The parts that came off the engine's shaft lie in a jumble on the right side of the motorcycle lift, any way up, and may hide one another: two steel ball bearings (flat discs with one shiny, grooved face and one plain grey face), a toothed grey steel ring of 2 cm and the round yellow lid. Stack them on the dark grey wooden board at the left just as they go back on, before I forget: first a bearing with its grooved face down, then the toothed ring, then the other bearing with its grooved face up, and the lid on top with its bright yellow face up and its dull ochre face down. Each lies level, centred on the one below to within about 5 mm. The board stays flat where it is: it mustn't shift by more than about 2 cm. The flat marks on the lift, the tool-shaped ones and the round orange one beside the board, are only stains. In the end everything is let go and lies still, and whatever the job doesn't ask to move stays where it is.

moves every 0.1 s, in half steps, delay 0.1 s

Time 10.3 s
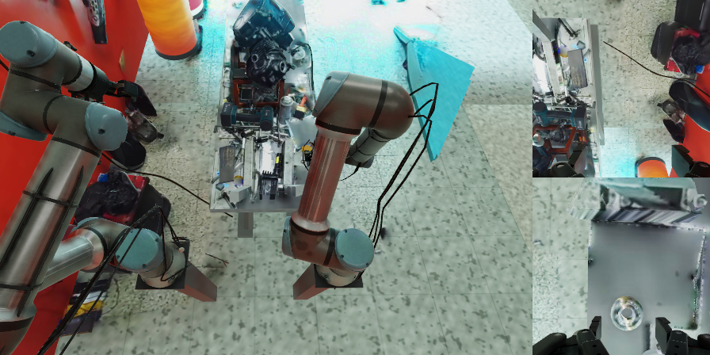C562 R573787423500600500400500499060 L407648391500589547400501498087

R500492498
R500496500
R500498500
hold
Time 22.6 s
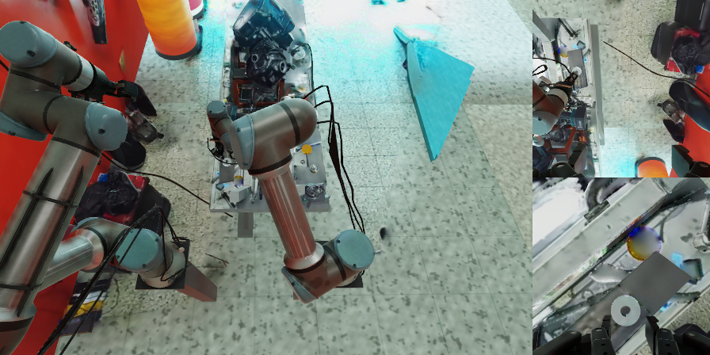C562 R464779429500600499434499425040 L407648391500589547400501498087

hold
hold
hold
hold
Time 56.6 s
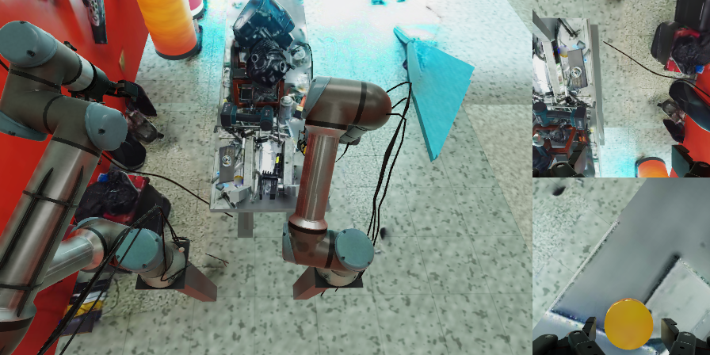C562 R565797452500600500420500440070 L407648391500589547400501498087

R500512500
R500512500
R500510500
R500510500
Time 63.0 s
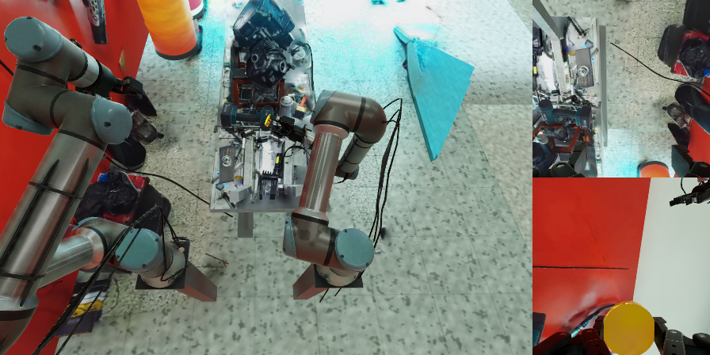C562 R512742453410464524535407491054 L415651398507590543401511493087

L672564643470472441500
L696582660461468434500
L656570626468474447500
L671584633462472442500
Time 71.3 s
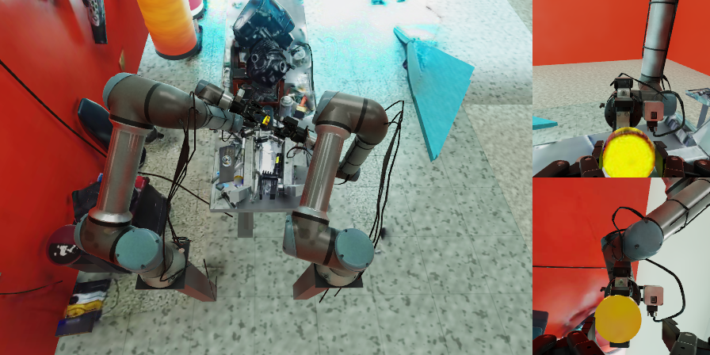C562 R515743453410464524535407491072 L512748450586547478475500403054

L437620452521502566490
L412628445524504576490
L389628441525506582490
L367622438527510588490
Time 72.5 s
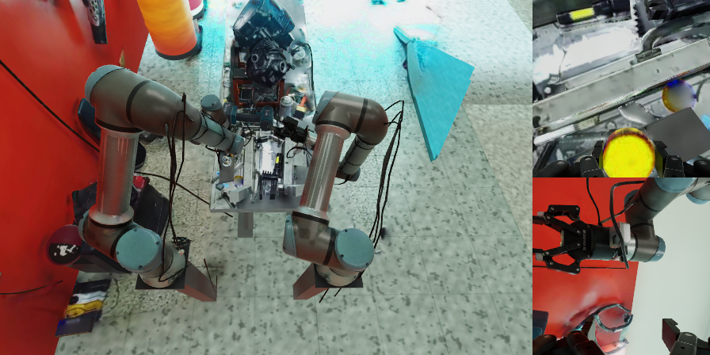C562 R515743453410464524535407491072 L468778432511599497462501408054

L442500486507508525490
L467500491504504516490
L483500496503502508490
L492500497
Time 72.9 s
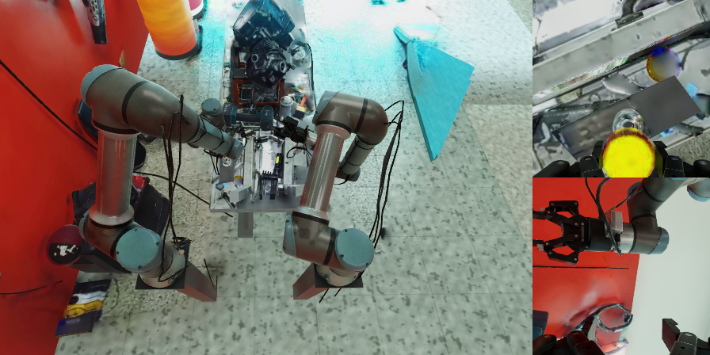C562 R515743453410464524535407491072 L461778431501600500459500409054

hold
hold
hold
hold
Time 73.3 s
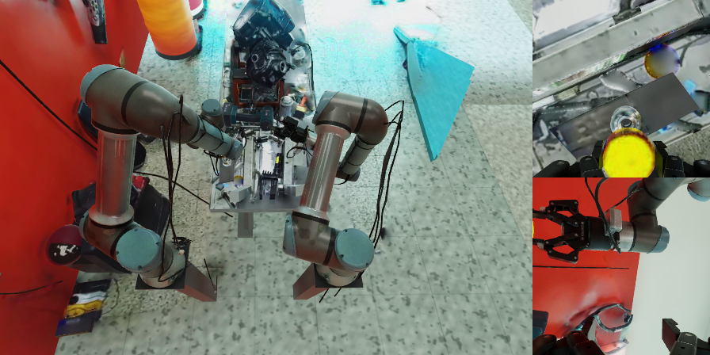C562 R515743453410464524535407491072 L460778431500600500459500409054

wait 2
L510516497
L525544489
L533560485
L529556485
L519542488
L511526491
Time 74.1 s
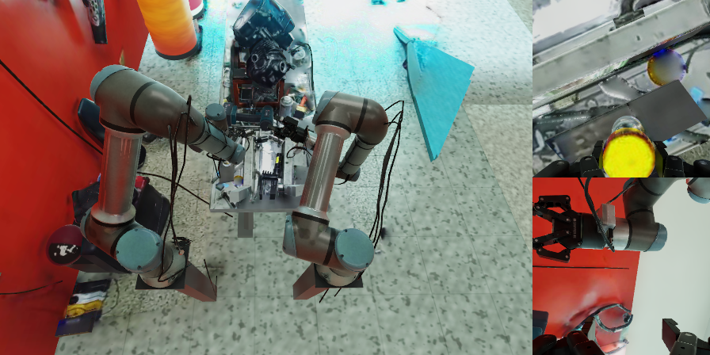C562 R515743453410464524535407491072 L464783429500600501459501409054

L504514496
L502508496
hold
hold
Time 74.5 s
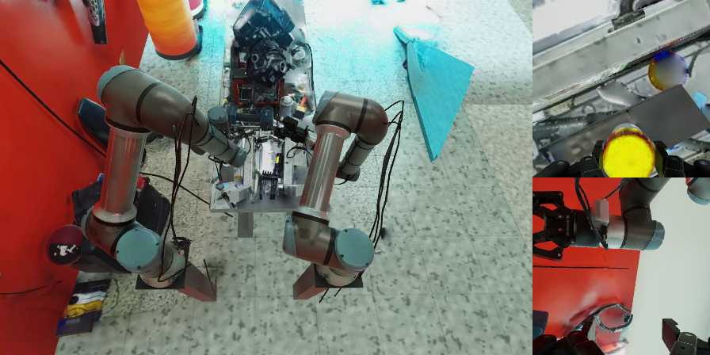C562 R515743453410464524535407491072 L465786429500600500459500409054

L498496500
L498496502
L498496502
L498496502
L498496504
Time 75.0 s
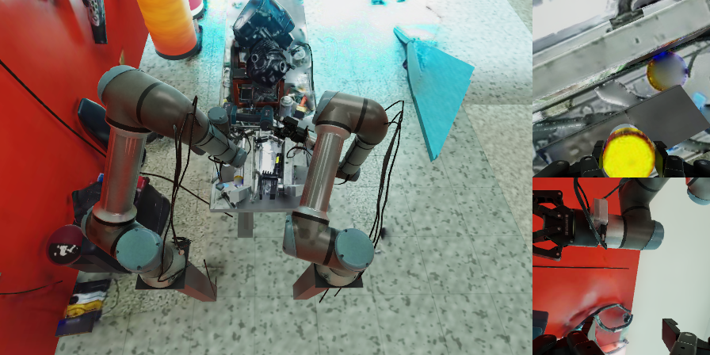C562 R515743453410464524535407491072 L464786428500600500459500409054

L500496504
L500496502
hold
hold
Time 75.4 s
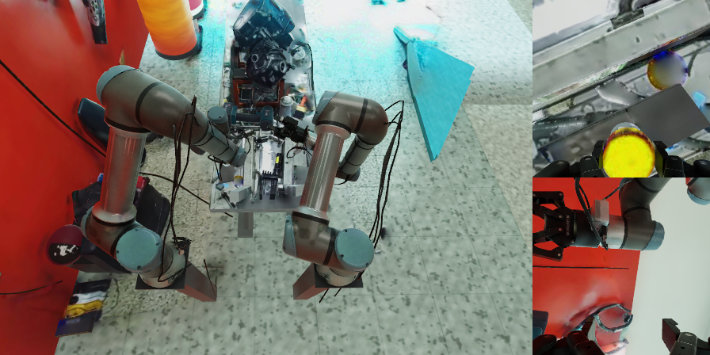C562 R515743453410464524535407491072 L464785429500600500459500409054

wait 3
L500506500
L500508500
L500512500
L500514498
L500514498
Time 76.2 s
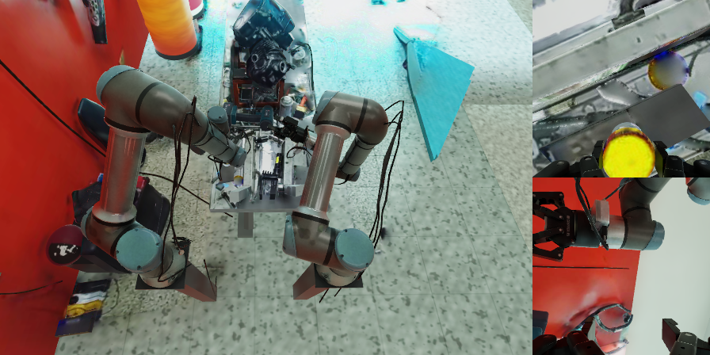C562 R515743453410464524535407491072 L464786429500600500459500409054

L500512500
L500510500
L500508500
L500506500498500500518
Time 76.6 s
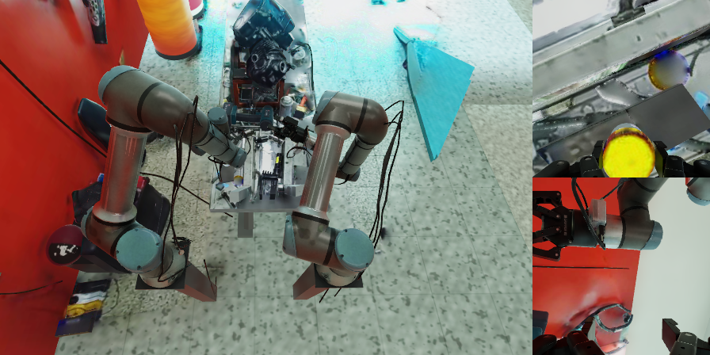C562 R515743453410464524535407491072 L464787429500600500459500409054

L500504500498500500518
L500504500498500500518
L500502498498500500518
L500500498500500500517
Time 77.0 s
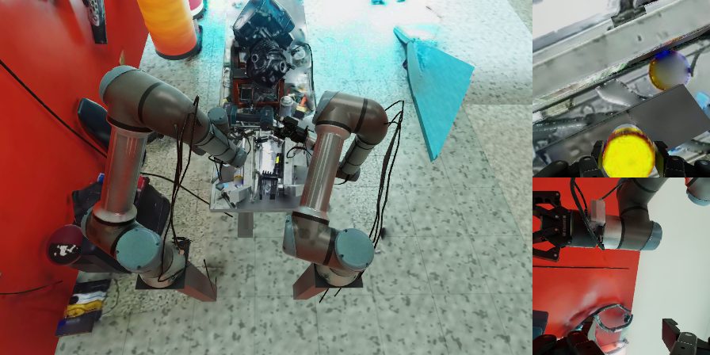C562 R515743453410464524535407491072 L465787429500600500459500409071

hold
L500454500
L500410500
L500366500
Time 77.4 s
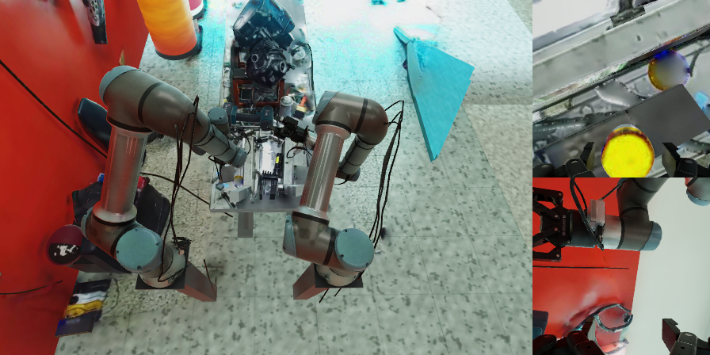C562 R515743453410464524535407491072 L464785429500600500459500409072

L500338500
L500368500
L500406500
L500444500
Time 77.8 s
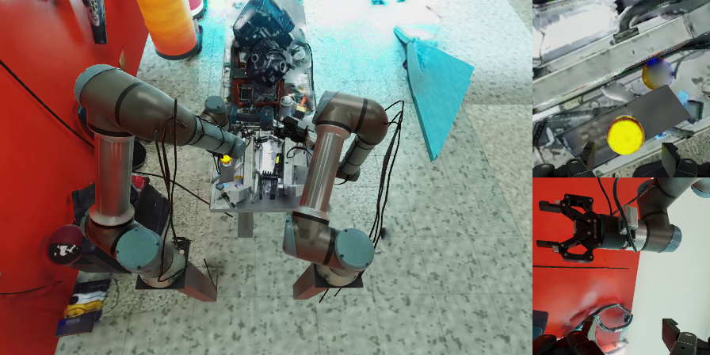C562 R515743453410464524535407491072 L464768429500600500459500409072

L500468502
L500482502
L500490502
hold
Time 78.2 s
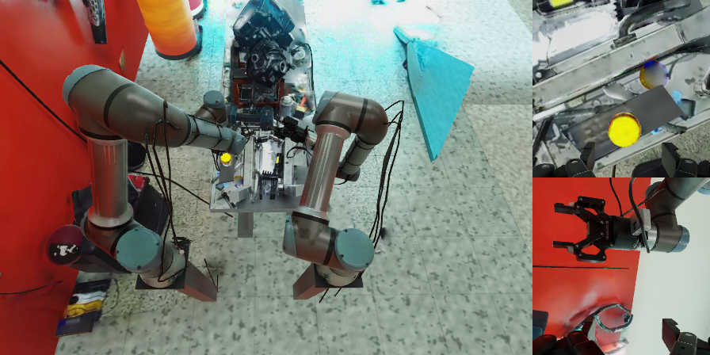C562 R515743453410464524535407491072 L464764429500600500459500409072

hold
L500504500
L500506500
L502506500
L500506500
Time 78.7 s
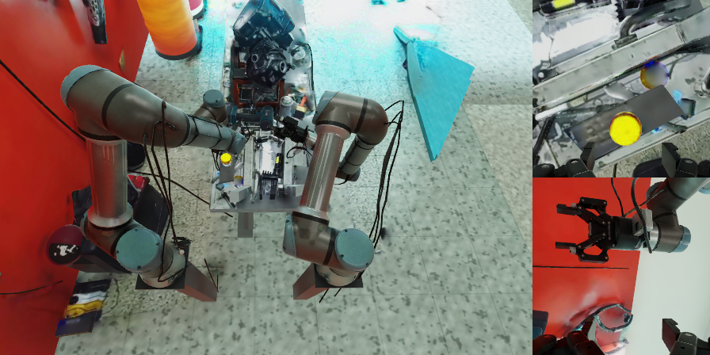C562 R515743453410464524535407491072 L464764429500600500459500409072

L500506498
L500504498
hold
hold
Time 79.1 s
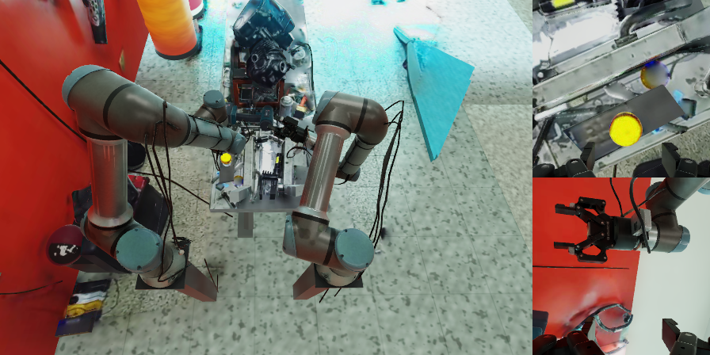C562 R515743453410464524535407491072 L464765429500600500459500409072

hold
hold
hold
hold
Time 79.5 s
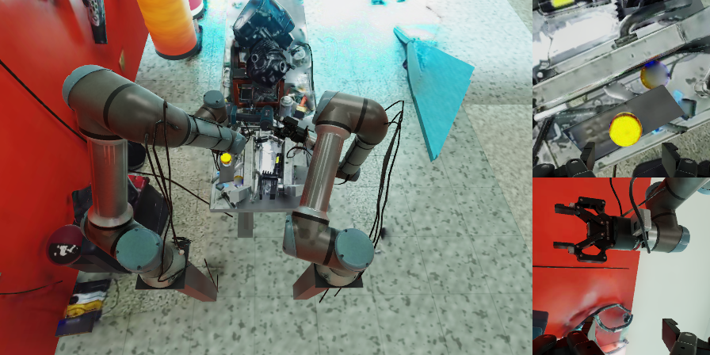C562 R515743453410464524535407491072 L464765429500600500459500409072

hold
hold
hold
hold
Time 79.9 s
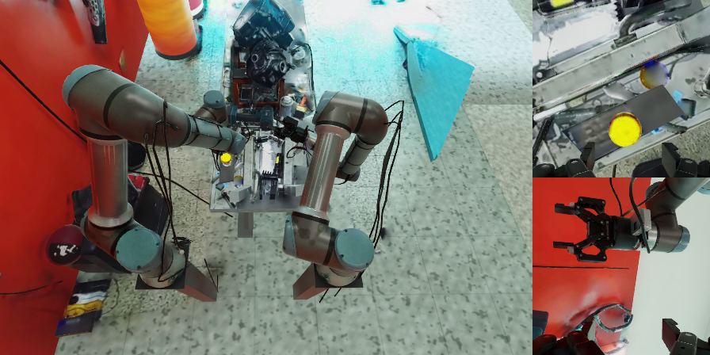C562 R515743453410464524535407491072 L464765429500600500459500409072

hold
hold
hold
hold
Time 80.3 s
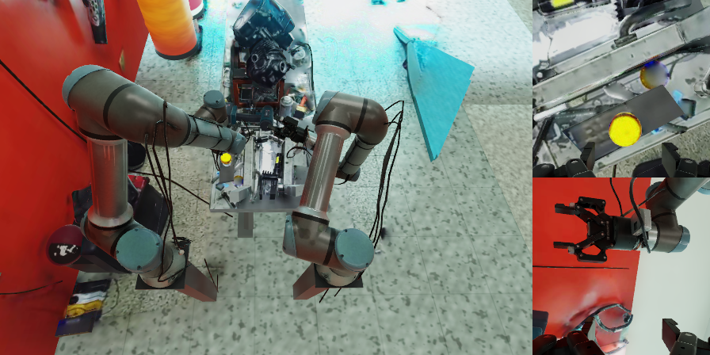C562 R515743453410464524535407491072 L464765429500600500459500409072

done
